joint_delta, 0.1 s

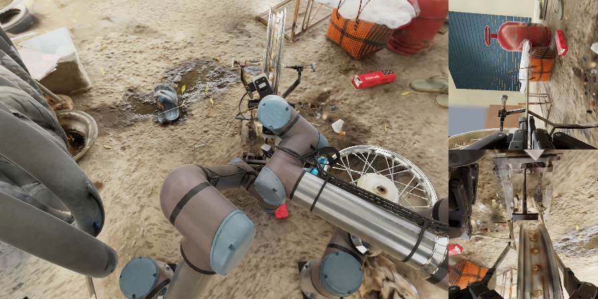R joints -36 -75 -112 -60 49 55, 514 -119 399, 72 -15 -68, 17 98 -4, 87. L joints -135 -118 -112 47 111 -93, 479 -220 338, 92 -38 -5, -6 -2 -100, 5. Camera -106 49 1092, 53 -1 -85, -1 -100 0

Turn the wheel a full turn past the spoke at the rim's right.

R503506486490505512499 L500500500500500500495
